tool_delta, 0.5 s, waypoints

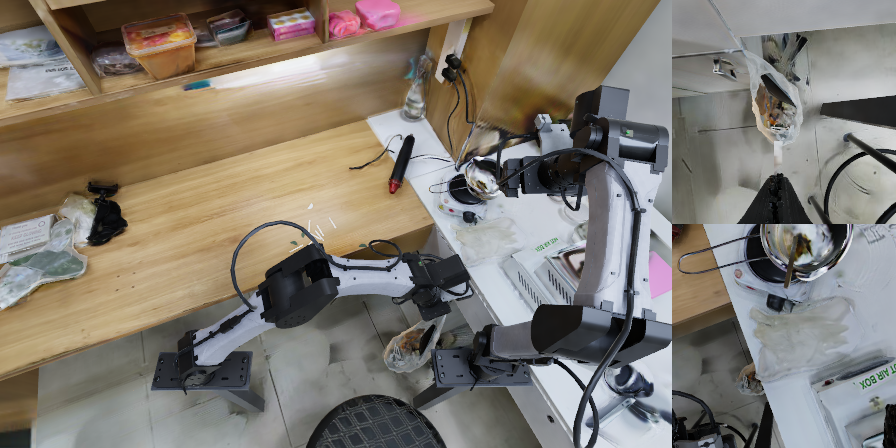R 373 549 442, 1 89 45, 100 -1 1, 94. L 249 870 318, 40 91 9, 26 -1 -97, 2. Camera 857, 0 84 54, 100 0 0

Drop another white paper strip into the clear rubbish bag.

R500500500 L533492490504512496498
